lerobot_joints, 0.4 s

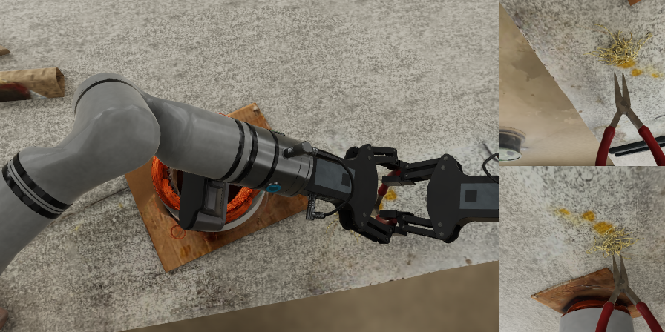R joints 23 84 -59 -94 -78 -106 -52, 312 -156 151, 18 80 -57, -98 21 0, 32. L joints -74 -90 117 68 63 64 -309, 312 -156 151, -18 -82 -55, 98 -22 0, 65. Camera 215 13 777, 23 -2 -97, -8 -100 0
{"right_j1.pos": 23.1, "right_j2.pos": 84.0, "right_j3.pos": -58.8, "right_j4.pos": -94.5, "right_j5.pos": -77.7, "right_j6.pos": -105.7, "right_j7.pos": -51.6, "right_grip.pos": 48, "left_j1.pos": -74.2, "left_j2.pos": -89.7, "left_j3.pos": 117.0, "left_j4.pos": 68.1, "left_j5.pos": 63.1, "left_j6.pos": 63.9, "left_j7.pos": -309.2, "left_grip.pos": 100}

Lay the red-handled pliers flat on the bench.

{"right_j1.pos": 26.0, "right_j2.pos": 80.3, "right_j3.pos": -57.1, "right_j4.pos": -94.5, "right_j5.pos": -74.6, "right_j6.pos": -106.6, "right_j7.pos": -46.5, "right_grip.pos": 30, "left_j1.pos": -77.3, "left_j2.pos": -87.0, "left_j3.pos": 115.4, "left_j4.pos": 67.7, "left_j5.pos": 61.4, "left_j6.pos": 65.9, "left_j7.pos": -312.0, "left_grip.pos": 46}
